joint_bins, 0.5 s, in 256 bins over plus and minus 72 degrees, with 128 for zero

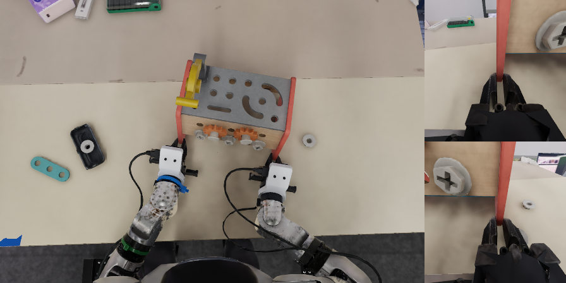R joints -4 -49 42 -27 47 2 -61, 280 -168 29, 91 -18 -37, -19 -98 1, 11. L joints -9 14 -25 -23 -22 36 26, 322 59 31, 91 -17 -37, -19 -98 0, 11. Camera 103 -6 847, 26 -1 -97, -2 -100 1

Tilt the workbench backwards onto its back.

118 119 121 105 150 147 115 0 123 124 144 99 111 167 143 0
